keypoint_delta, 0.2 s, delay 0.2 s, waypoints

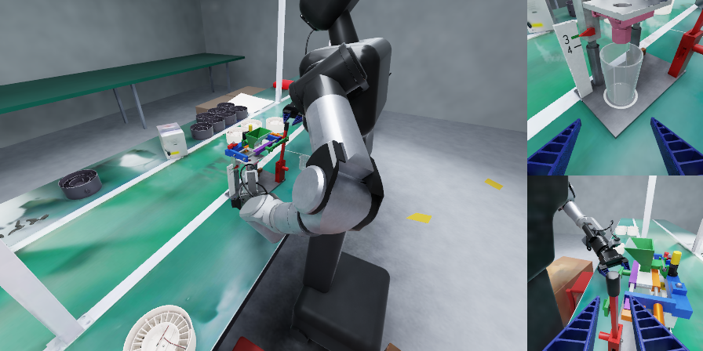R 109 374 954, -40 9 -91, -92 -5 40, 36. L -48 555 689, -17 38 91, 98 0 18, 83. Camera 644, 0 56 83, 100 0 0

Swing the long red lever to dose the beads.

R492500483499501502507501498 L500500500504500501495500499
